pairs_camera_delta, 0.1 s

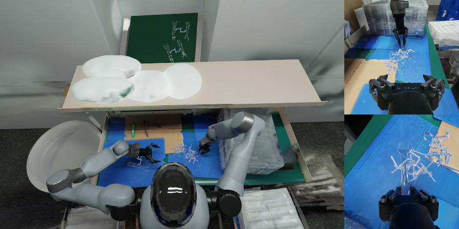R 214 294 1395, -21 61 77, -49 -74 45, 24. L -80 280 1284, 80 23 56, 12 85 -52, 101. Camera 1368, -2 -52 -85

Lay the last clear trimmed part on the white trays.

R: position x=+0 y=+2 z=-1 rotation rx=-0.4 ry=+0.0 rz=-0.1 grip=-24 | L: position x=+0 y=+0 z=+0 grip=+1
